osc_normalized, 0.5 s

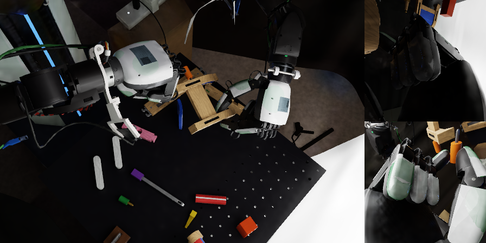R 351 40 230, -28 40 -87, -43 -87 -26, 10, tips 39 89 67, 39 54 72, 24 75 5, 40 72 -8, 55 70 -20. L 472 114 154, -58 -78 -24, 81 -52 -26, 14, tips 17 -92 80, 18 -50 80, 14 -73 18, 31 -73 7, 48 -74 -3. Camera 647 -201 913, -28 30 -91, 73 68 0

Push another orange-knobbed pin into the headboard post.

[-0.038, -0.049, 0.007, -0.030, 0.028, -0.008, 0.99, 0.000, 0.000, 0.000, 0.000, 0.000, 0.000, 0.000, 0.000, 0.000, 0.000, 0.000, 0.000, 0.000, 0.000, 0.000, 0.035, -0.369, -0.089, -0.378, 0.366, 0.074, 1.00, 0.000, 0.000, 0.000, 0.000, 0.000, 0.000, 0.000, 0.000, 0.000, 0.000, 0.000, 0.000, 0.000, 0.000, 0.000]
